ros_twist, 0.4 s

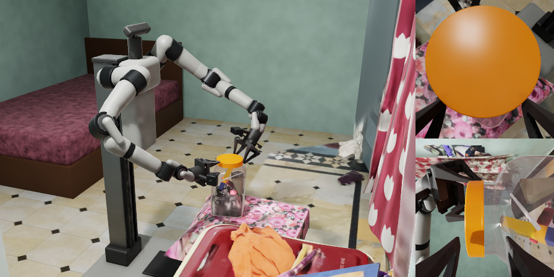R 392 -97 224, 55 83 -2, 0 -3 -100, 47. L 459 8 239, -40 -41 -82, -73 68 2, 78. Camera 929 -1646 950, -33 88 -34, 94 35 0

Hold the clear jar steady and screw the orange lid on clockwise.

right_twist: {linear: {x: -0.001, y: 0.002, z: 0.001}, angular: {x: 0.00, y: 0.00, z: 0.00}}
right_gripper: {position: 0.048}
left_twist: {linear: {x: 0.000, y: -0.001, z: 0.002}, angular: {x: -0.01, y: 0.00, z: 0.02}}
left_gripper: {position: 0.074}
